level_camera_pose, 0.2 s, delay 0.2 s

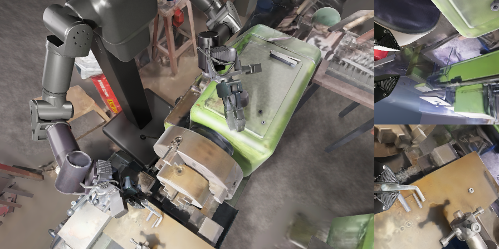R -174 965 111, 40 88 -27, -85 25 -46, 10. L 169 703 327, 22 53 -82, 28 -84 -46, 39. Camera 833, 0 90 44, 100 0 0
R456741278540588473415525454010 L542676332522553418528416454039

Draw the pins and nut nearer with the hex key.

R465738267540584465411528465000 L542676332522553418528416453040
